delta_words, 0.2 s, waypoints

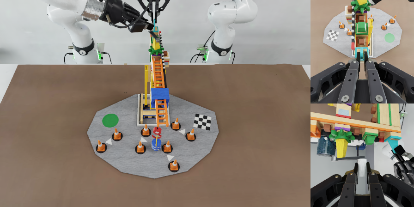R -7 439 643, 82 52 25, -30 1 96, 17. L 11 488 747, 4 82 -57, -100 1 -5, 10. Camera 890, 3 81 59, 100 -3 0

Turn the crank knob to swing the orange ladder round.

R right 34 down 1 away 6 tipaway 1 cw 2 tipright 1 close 10 L down 1 away 1 tipaway 0 close 1
